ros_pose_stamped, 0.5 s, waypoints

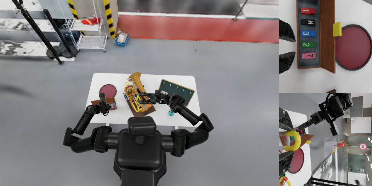R 401 38 285, 14 96 -24, 99 -14 0, 45. L 370 331 104, 37 8 -93, 24 -97 2, 24. Camera -147 -10 1415, 47 3 -88, 5 -100 -1
right_pose: {position: {x: 0.4007, y: 0.0382, z: 0.2852}, orientation: {x: -0.595, y: -0.517, z: -0.464, w: 0.403}}
right_gripper: {position: 0.0453}
left_pose: {position: {x: 0.3697, y: 0.3307, z: 0.1039}, orientation: {x: -0.974, y: -0.122, z: -0.193, w: 0.016}}
left_gripper: {position: 0.0244}

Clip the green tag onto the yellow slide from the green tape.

right_pose: {position: {x: 0.4007, y: 0.0382, z: 0.2852}, orientation: {x: -0.595, y: -0.518, z: -0.464, w: 0.403}}
right_gripper: {position: 0.0320}
left_pose: {position: {x: 0.3811, y: 0.3379, z: 0.0748}, orientation: {x: -0.974, y: -0.122, z: -0.191, w: 0.023}}
left_gripper: {position: 0.0256}
